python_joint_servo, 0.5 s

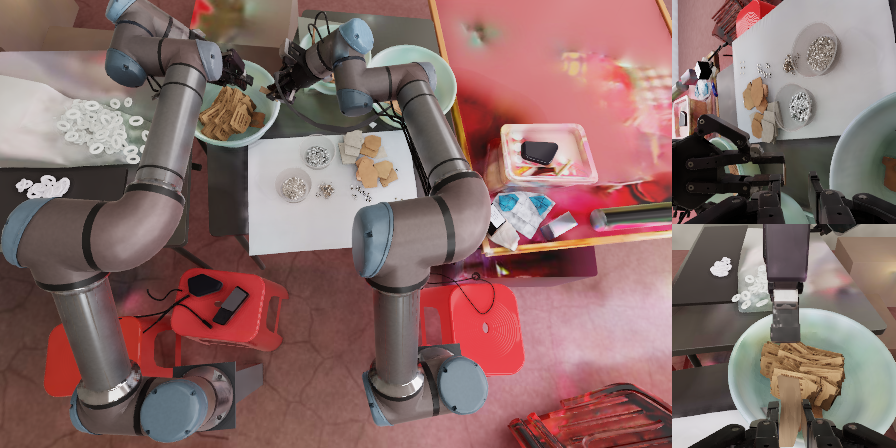R joints 95 -49 65 -119 -47 109, 765 80 220, 10 69 -72, 99 -14 0, 20. L joints 82 -45 51 -94 -135 2, 771 147 258, -10 -70 -70, 9 70 -71, 25. Camera 108 -6 1108, 29 -6 -95, -8 -100 4
right.servo_j([1.661, -0.849, 1.133, -2.082, -0.822, 1.906])
right.gripper.move(0.020)
left.servo_j([1.438, -0.793, 0.890, -1.646, -2.357, 0.027])
left.gripper.move(0.025)

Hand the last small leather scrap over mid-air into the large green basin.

right.servo_j([1.677, -0.836, 1.112, -2.090, -0.812, 1.927])
right.gripper.move(0.010)
